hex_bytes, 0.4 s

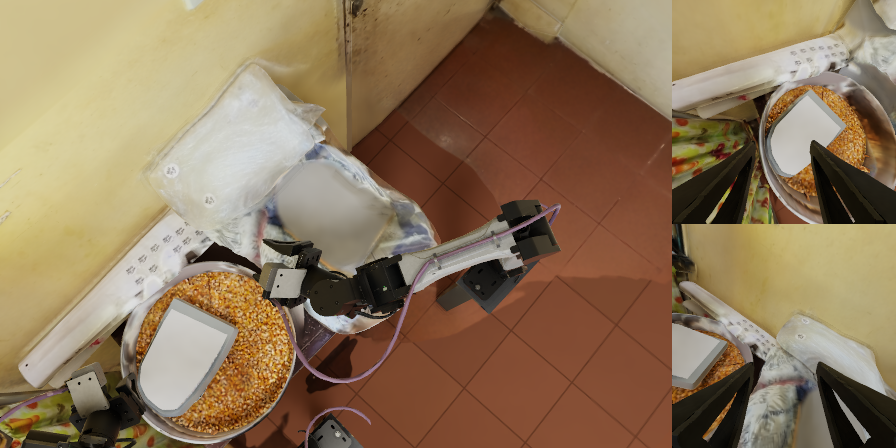R -144 985 181, -87 24 43, 30 -44 85, 63. L -422 1064 -38, -12 77 63, 93 -14 35, 54. Camera 1303, -2 97 24, 100 2 0

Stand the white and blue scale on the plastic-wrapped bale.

80660D88B829725CB443A80080080080080080065C
